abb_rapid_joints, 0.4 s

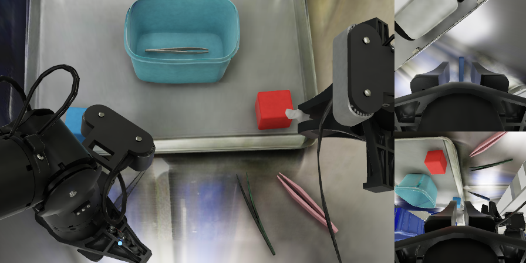R joints 10 80 -52 44 60 -97, 251 -138 142, 12 64 -76, -99 9 -8, 11. L joints -50 95 -51 -1 51 -16, 167 98 38, 0 -1 -100, 58 81 -1, 31. Camera -4 2 713, 39 -3 -92, -3 -100 3
T_ROB_R: MoveAbsJ [9.9,79.7,-52.1,43.6,59.6,-97.1], vmax, fine, tool0;
T_ROB_R: g_MoveTo 11.3;
T_ROB_L: MoveAbsJ [-50.2,94.7,-51.1,-0.7,51.1,-15.6], vmax, fine, tool0;
T_ROB_L: g_MoveTo 31.2;

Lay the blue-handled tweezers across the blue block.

T_ROB_R: g_MoveTo 4.0;
T_ROB_L: MoveAbsJ [-50.4,96.2,-50.2,-0.3,49.3,-16.1], vmax, fine, tool0;
T_ROB_L: g_MoveTo 32.2;
